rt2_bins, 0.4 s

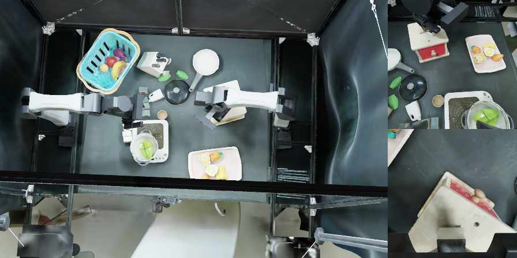R 77 -214 135, 2 -5 -100, 63 78 -2, 32. L -10 123 242, -3 -75 -66, -100 3 1, 73. Camera -393 -87 2214, 17 0 -99, 1 -100 0

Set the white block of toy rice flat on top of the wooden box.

0 128 127 125 127 128 128 194 128 128 128 128 128 128 5
